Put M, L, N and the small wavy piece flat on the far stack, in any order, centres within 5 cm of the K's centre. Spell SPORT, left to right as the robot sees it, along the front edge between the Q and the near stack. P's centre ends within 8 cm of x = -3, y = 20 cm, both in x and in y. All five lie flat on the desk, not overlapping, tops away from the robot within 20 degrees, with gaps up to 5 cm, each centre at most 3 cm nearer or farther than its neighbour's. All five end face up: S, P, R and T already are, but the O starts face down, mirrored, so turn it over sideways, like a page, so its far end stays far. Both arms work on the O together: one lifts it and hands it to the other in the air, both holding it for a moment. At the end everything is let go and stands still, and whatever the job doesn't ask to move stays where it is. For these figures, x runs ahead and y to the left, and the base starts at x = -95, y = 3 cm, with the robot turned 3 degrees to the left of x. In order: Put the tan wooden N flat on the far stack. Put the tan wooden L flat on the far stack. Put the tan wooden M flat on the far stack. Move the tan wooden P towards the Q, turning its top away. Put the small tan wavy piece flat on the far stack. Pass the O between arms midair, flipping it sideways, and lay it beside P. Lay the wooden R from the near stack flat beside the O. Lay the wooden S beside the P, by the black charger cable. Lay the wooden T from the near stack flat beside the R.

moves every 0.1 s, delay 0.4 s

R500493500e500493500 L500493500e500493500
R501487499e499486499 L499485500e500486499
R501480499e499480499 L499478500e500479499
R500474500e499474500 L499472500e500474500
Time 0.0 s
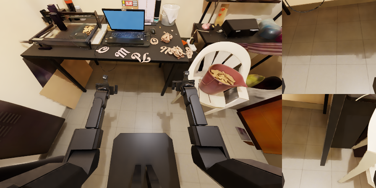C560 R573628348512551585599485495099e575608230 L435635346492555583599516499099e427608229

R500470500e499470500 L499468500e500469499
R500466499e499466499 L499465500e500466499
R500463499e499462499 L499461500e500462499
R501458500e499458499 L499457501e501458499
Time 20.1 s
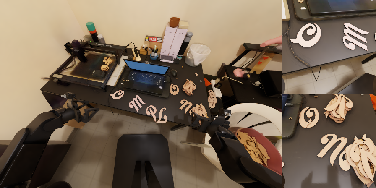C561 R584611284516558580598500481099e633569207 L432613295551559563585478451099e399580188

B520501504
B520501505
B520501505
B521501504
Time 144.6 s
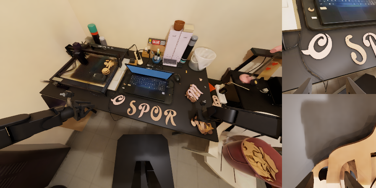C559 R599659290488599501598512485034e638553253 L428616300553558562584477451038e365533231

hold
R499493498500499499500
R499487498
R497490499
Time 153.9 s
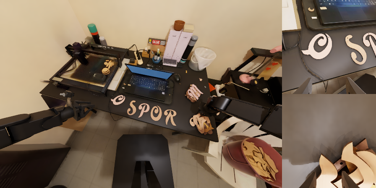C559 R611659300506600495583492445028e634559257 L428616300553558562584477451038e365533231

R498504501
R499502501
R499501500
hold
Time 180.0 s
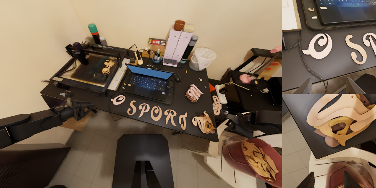C559 R620630271500600501558499581032e646517237 L428616300553558562584477451038e365533231

done
